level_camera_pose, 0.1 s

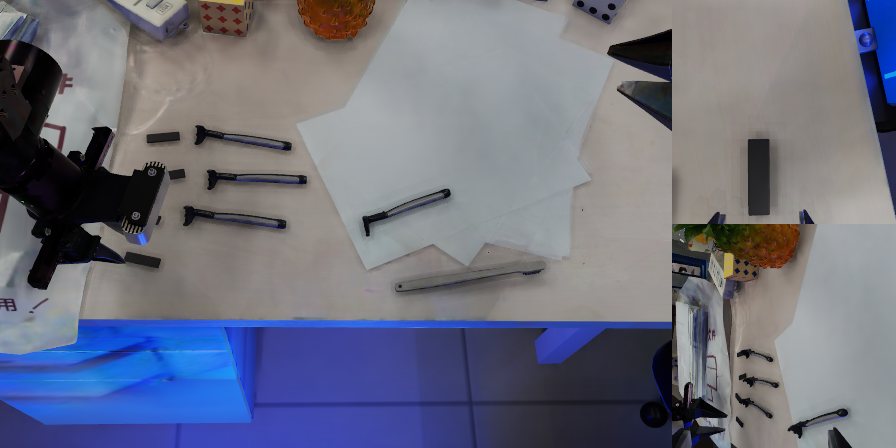R 298 503 416, -74 47 47, 53 85 -2, 54. L -190 656 299, 41 91 -10, -22 -1 -98, 27. Camera 697, 4 89 44, 100 -5 0
R574626354426547547553585498054 L452664325541591490478499402027

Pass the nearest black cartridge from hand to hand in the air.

L455670325541591490479499402028
